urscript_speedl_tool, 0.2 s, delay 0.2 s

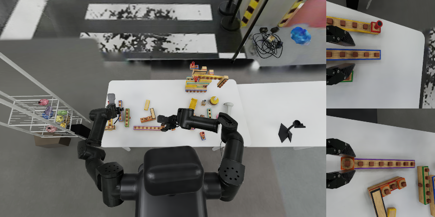R -14 1273 340, -46 89 1, 3 0 100, 31. L -377 1274 500, -5 89 46, 99 0 12, 42. Camera 1337, -1 93 37, 100 1 0

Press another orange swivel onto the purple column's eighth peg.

speedl(in_tool([0.004, 0.004, 0.008, 0.00, 0.00, 0.00]), a=5) # right
rq_move(255) # right
speedl(in_tool([0.000, 0.000, 0.000, 0.00, 0.00, 0.00]), a=5) # left
rq_move(151) # left
